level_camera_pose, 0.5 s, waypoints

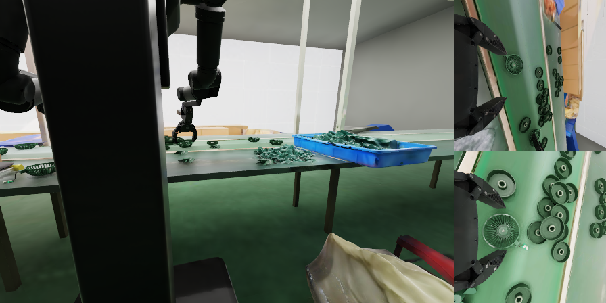R -276 192 1164, -21 91 35, 86 0 50, 108. L -691 102 926, 4 62 79, 100 -3 -3, 108. Camera 212, 0 20 98, 100 0 0
R431548541479591535586500550108 L327526482504562579600497497108

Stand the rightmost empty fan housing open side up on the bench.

R431549541479591535586500551091
